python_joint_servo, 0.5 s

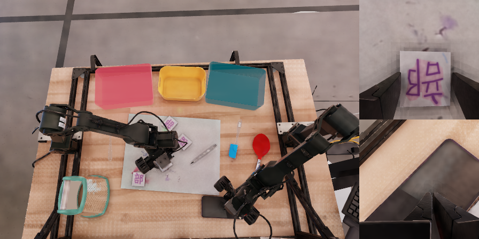R joints 40 99 44 -1 -1 0, -250 -166 43, -37 43 -82, 76 65 -1, 0. L joints -3 114 66 -28 18 48, -73 71 22, -32 -23 -92, -59 81 0, 49. Camera -220 -9 972, 33 1 -94, -3 -100 -2
right.servo_j([0.707, 1.721, 0.772, -0.022, -0.017, 0.006])
right.gripper.move(0.000)
left.servo_j([-0.044, 1.997, 1.159, -0.494, 0.309, 0.844])
left.gripper.move(0.049)

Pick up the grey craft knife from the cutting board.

right.servo_j([0.442, 1.565, 0.482, 0.250, -0.165, -0.167])
right.gripper.move(0.011)
left.servo_j([-0.017, 2.121, 1.365, -0.744, 0.381, 1.368])
left.gripper.move(0.044)
